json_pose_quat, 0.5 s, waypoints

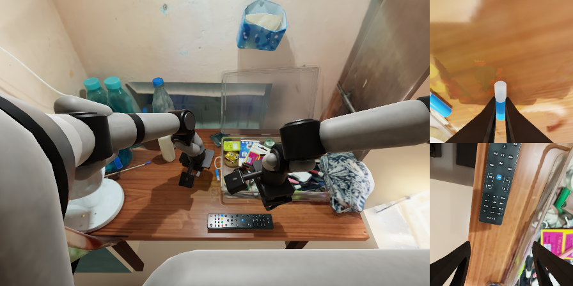R 350 -72 129, 0 1 -100, 98 20 0, 62. L 526 111 15, 17 -5 -98, 29 96 0, 9. Base. Camera 65 61 619, 70 -1 -72, -1 -100 0
{"right": {"position": [0.350, -0.072, 0.129], "rotation": [0.004, -0.634, -0.773, -0.001], "gripper": 0.062}, "left": {"position": [0.526, 0.111, 0.015], "rotation": [0.087, 0.144, 0.986, -0.013], "gripper": 0.009}, "base": [0.000, 0.000, 0.000]}

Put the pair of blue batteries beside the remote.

{"right": {"position": [0.445, -0.158, 0.188], "rotation": [-0.001, -0.723, -0.691, 0.000]}, "left": {"position": [0.524, 0.102, 0.064], "rotation": [0.081, 0.141, 0.986, -0.025], "gripper": 0.000}}
